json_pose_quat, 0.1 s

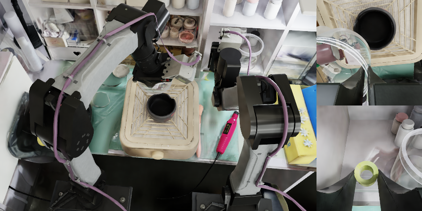R 483 -154 126, 99 -1 -14, -1 -100 0, 32. L 275 53 207, 4 -34 -94, -98 17 -11, 4. Camera -199 -4 863, 53 4 -85, 8 -100 0
{"right": {"position": [0.483, -0.154, 0.126], "rotation": [0.003, 0.756, -0.003, 0.655], "gripper": 0.032}, "left": {"position": [0.275, 0.053, 0.207], "rotation": [0.094, 0.626, -0.760, 0.149], "gripper": 0.004}}

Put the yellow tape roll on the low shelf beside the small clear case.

{"right": {"position": [0.489, -0.159, 0.105], "rotation": [0.003, 0.764, 0.001, 0.645], "gripper": 0.000}, "left": {"rotation": [0.094, 0.625, -0.760, 0.148], "gripper": 0.000}}
